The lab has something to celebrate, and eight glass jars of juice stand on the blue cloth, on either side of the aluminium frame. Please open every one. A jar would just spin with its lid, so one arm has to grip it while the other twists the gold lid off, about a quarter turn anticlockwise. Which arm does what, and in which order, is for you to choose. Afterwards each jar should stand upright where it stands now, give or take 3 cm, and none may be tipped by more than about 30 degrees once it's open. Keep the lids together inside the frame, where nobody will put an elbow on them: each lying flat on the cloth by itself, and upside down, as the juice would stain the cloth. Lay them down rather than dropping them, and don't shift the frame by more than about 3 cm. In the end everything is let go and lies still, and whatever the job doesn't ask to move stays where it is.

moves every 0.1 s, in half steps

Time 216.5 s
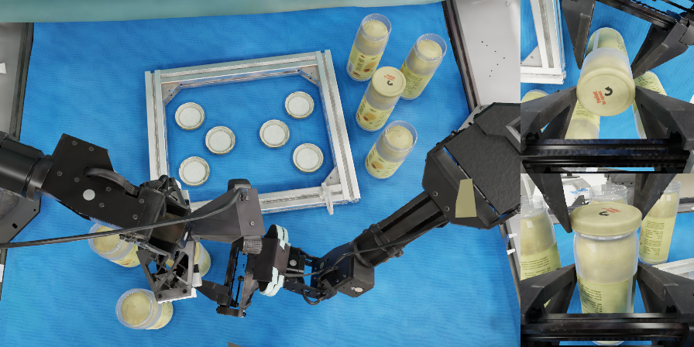C572 R465675277401501517517500599054 L466662277500600500528500404053

L502496500500384498490
L500496502500380500490
L500496500500384498490
L500496502502388498490
L500486502502432500490
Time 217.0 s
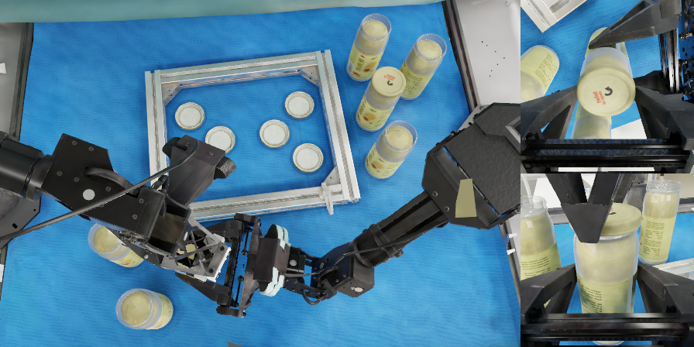C572 R465675277401501517517500599054 L466662277499600500593500464053

L500476502500474500490
L500476502
L504472500
L502470500
L502468500
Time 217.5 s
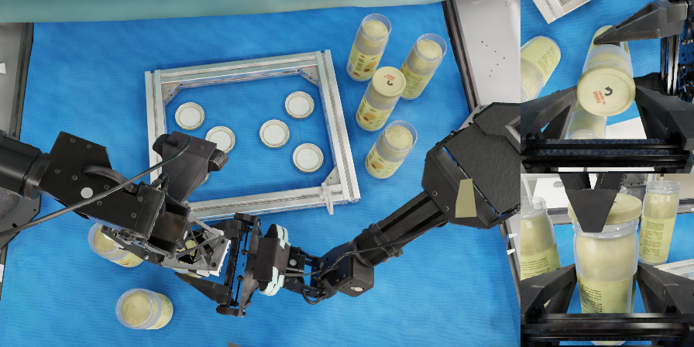C572 R465675277401500517517500599054 L466660277498600500595502469053

L504468500
L504468500
L506470501
L506474499
L506478501
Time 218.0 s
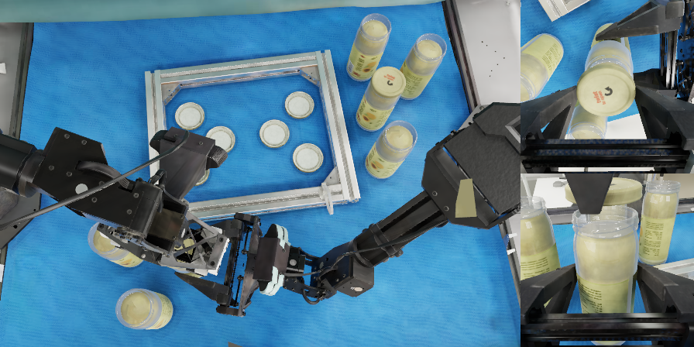C572 R465675278401501517517500599054 L466658277497600500595503469053

L506482501
L506482501
L506484501
L506482501
L504486500
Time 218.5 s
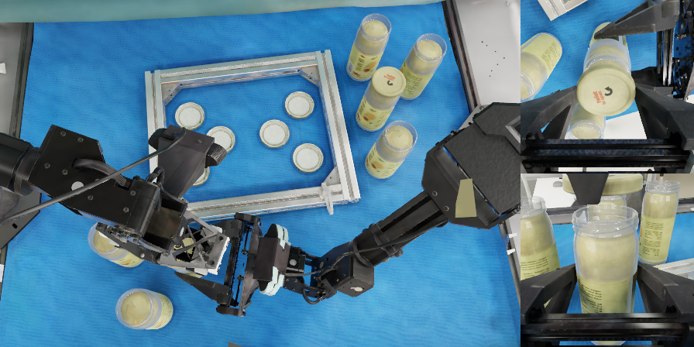C572 R465675278401501517517500599054 L466656277499600499595501470053

R500498498 L502492500
R500498498
hold
hold
R500498498
R500500498
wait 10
R500496498
hold
hold
hold
hold
R500500500500500500514 L505498506499498492490
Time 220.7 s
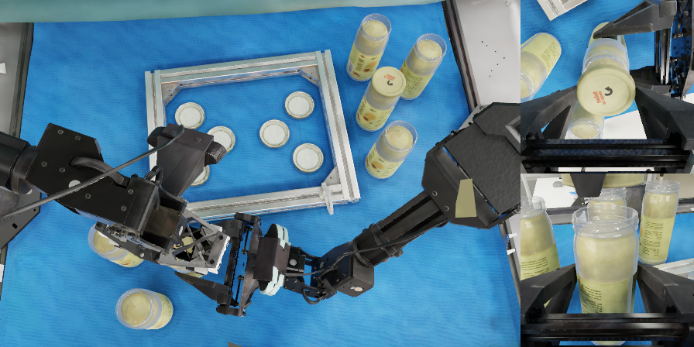C572 R465675278401500517517500599055 L467655277500600499595500470053

R500502500500500500509 L511496511497496486490
R500502502500500500507 L516492521496494478490
R500508500 L520494528496494476490
R512502499502496500500 L525494536495492469490
R520496498502490500500 L527496540495490467490
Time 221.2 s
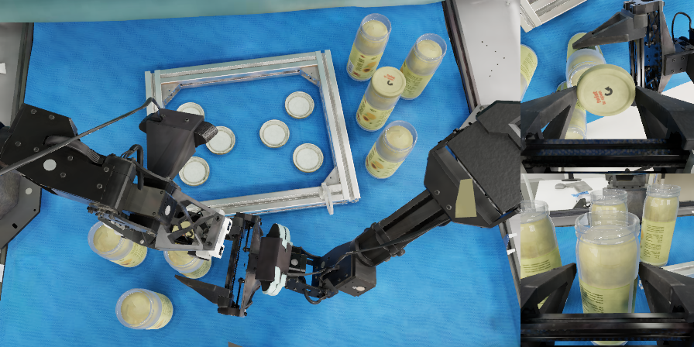C572 R465674277401499515515500599062 L472652281520598496594480474053

R537498495500484500500 L529494543495490465490
R549498496500482500500 L528496545495492465490
R564506501502480500500 L530496547495490461490
R576506504502478500500 L530498549495490461490
R575492516501482494500 L530498549495492461490
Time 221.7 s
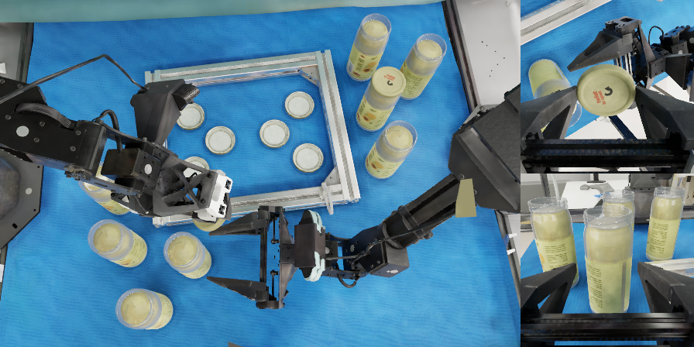C572 R476672277400498502502500600062 L478649288546589494587454482053

R570478528499490486500 L528498551497490462490
R548480526499496488500 L517504536498494474490
R541486538499500486500 L515504531498494478490
R544488550501500484500 L517502534498494474490
R540486554499500486500 L517502536498492474490
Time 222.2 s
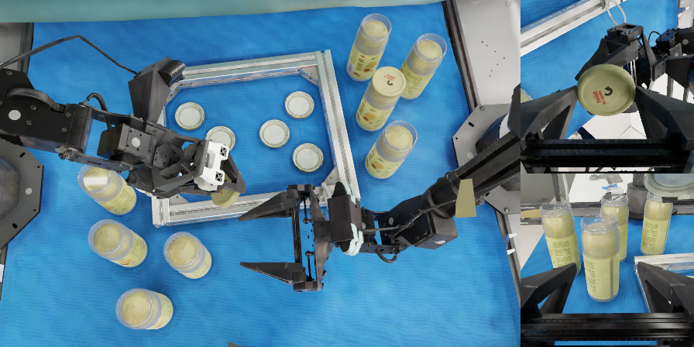C572 R488665281400505496496501600062 L484646296567574495574433488053

R535488567499502488500 L515500535498492474490
R534490575501504486500 L515502537498492472490
R530492569501504488500 L513500533498492474490
R526490568501502490500 L513500533498492472490
R526482568 L511500533499492470490
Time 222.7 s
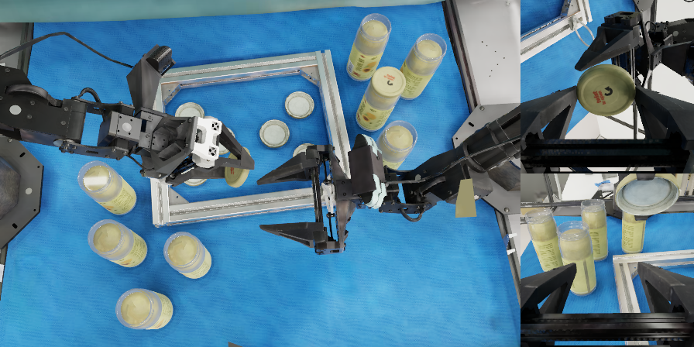C572 R496656294401510495495502600062 L488643303583555498555417494053

R521486562502500496500 L510500529498494474490
R519480562502500500500 L507498531498492472490
R517476562502500500500 L508496529499494468490
R513480555 L506500527500494474490
R510480549502502502500 L504500524502494474490
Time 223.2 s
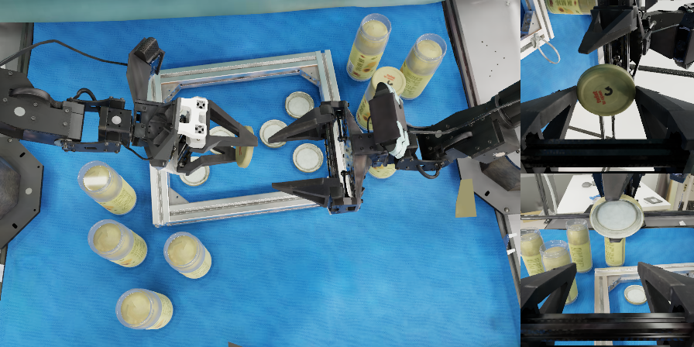C572 R500646306400506494494501600062 L491638308594533502533406498053

R508484545500502502500 L502504522500494476490
R504486543500502502500 L502504522498494478490
R503498534 L502510518499496486490
R500506528500502498500 L500512518501496486490
R498508526 L501512516501496486490
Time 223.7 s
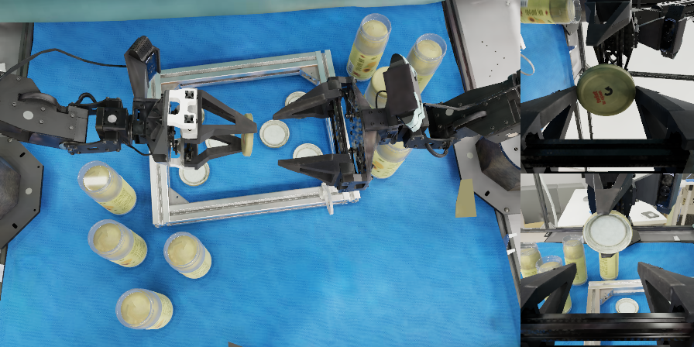C572 R502639311400500492492501600062 L492635311599516504516401500053

R496506528500504498500 L501508516499496486490
R496510524 L499512516499496490490
R494512522500504496500 L499516516501496492490
R497516518 L497518514
R489520515 L497516514501496494490
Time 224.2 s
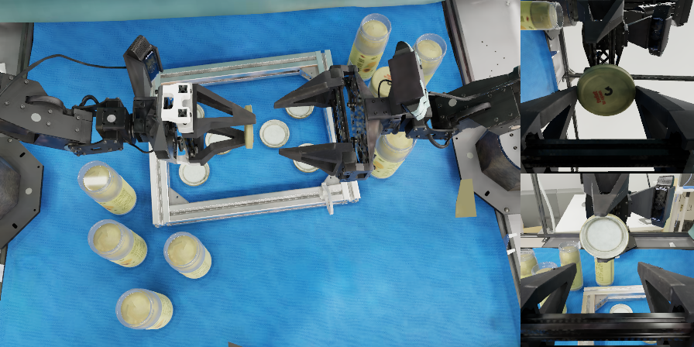C572 R502636313400498493493500600062 L492633312600506505506400501053

R483522511499504494500 L497510516499496490490
R479524512499504494500 L498510518499496488490
R479522510499504494500 L497514514501496494490
R481520510499504494500 L497520512
R483520511498504496500 L497524508
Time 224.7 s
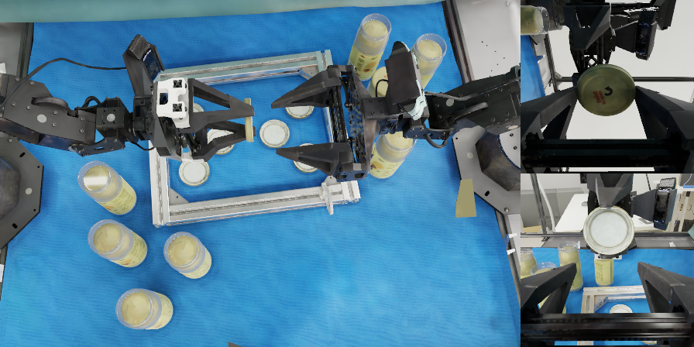C572 R501636314400498493493500600062 L492631314600498507498400502053

R485522509499502494500 L497526510
R487520511499504494500 L497524508
R487520511499504494500 L497524510
R489516509 L497518508
R493508507 L498510504
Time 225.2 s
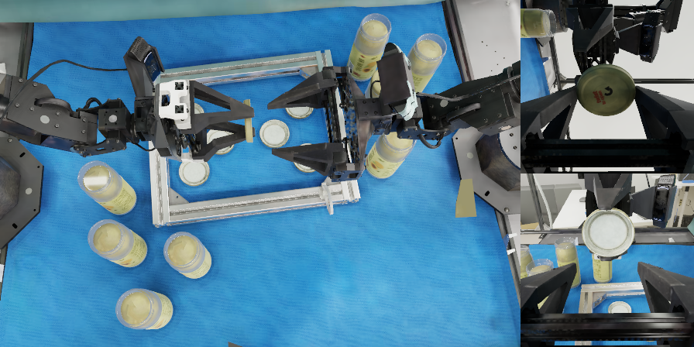C572 R500639314400500494494500600062 L492633314600500507500400501053

R496504504 L498504500
hold
hold
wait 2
R486500499
R470498497
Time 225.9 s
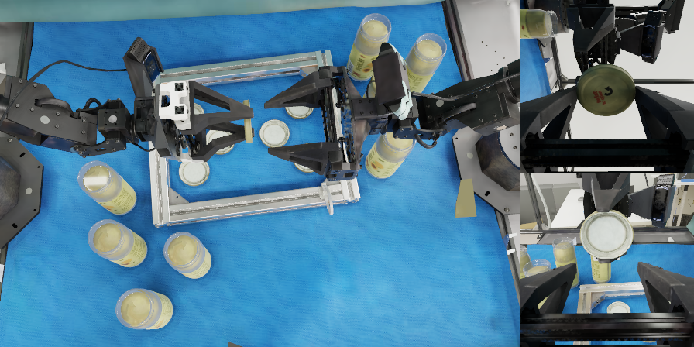C572 R498639315400500494494500600062 L492634315600500508500400501053

R460498499
R458494498
R468474499500500502500
R478458498
R490460497
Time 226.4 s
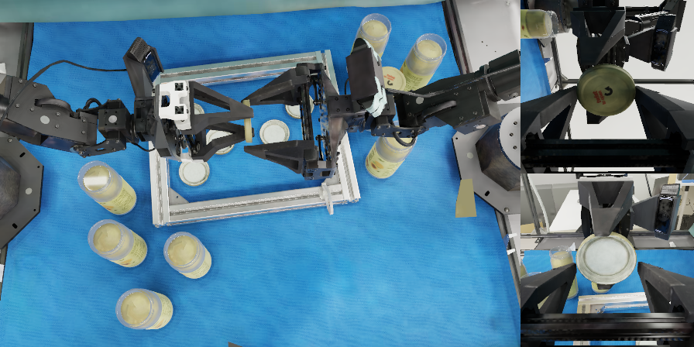C572 R490636314400501494494501600062 L492634315600500508500400501053

R498468498
R500486500
R500496500
R500496500500500502478
R500500500502500500478
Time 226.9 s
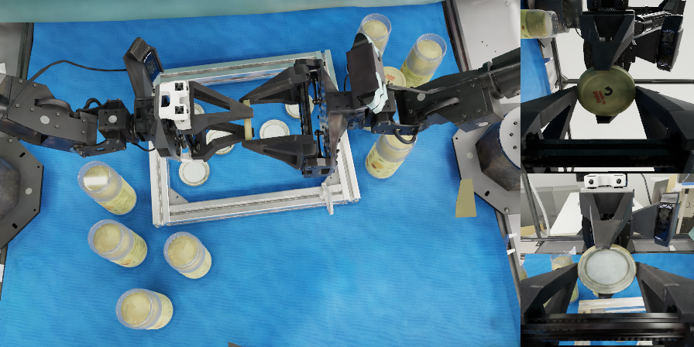C572 R490634314400500494494501600055 L492634315600500508500400501053

R500498500502500500486 L500500500500500500514
R500500500500500500486 L500502500500500500510
R512498501500500500486 L496500500500500500508
R524498500 L494500499
R546518504501500490490 L476500498
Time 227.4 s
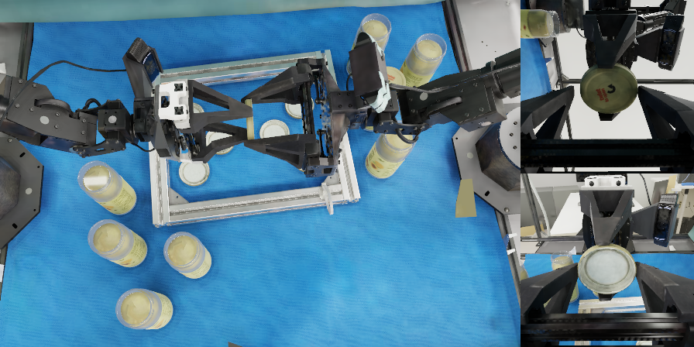C572 R492634314400500494494501600055 L491634315600501508501400501062

R564540507502500482490 L460498497
R556544505502500482490 L464496497
R547556510500502474490 L456496496
R544564508501502464490 L444498495
R537572511502502456490 L440496497508500499500
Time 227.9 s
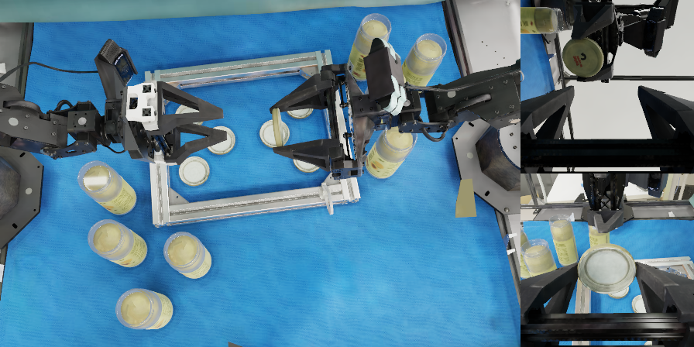C572 R501644316402519495495501600055 L481634314600501508501400500062

R527574510502502454490 L444500501518500500500
R515572511502504452490 L451502504530498501500
R505564508502504452490 L457502506538498501500
R493560507502502452490 L465504509542498502500
R487558507502502452490 L469506513544496504500
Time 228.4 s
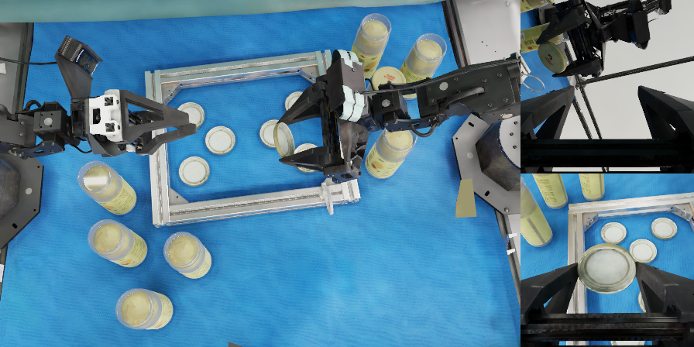C572 R502659317415553497497501600055 L471634315600499509501404474062

R483556511502502454490 L471506512542496504500
R479556508502502454490 L475504514540494503500
R477552508502502454490 L479506514540494503500
R477550508502502454490 L481508516538494505500
R479550508502502452490 L481508516536494505500
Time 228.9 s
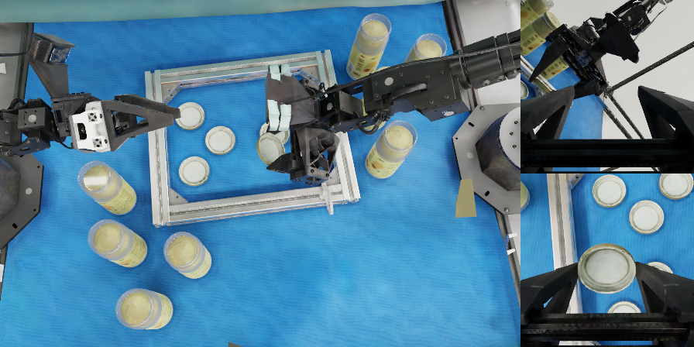C572 R498671318440580498498501600055 L466634317599498512505417444062

R479548508502500454490 L483506515536494505500
R481544508502500454490 L485506515536492505500
R483544509502500454490 L485508515534492505500
R485538507502500454490 L485510517534492507500
R488536505502500454490 L486508519534492507500
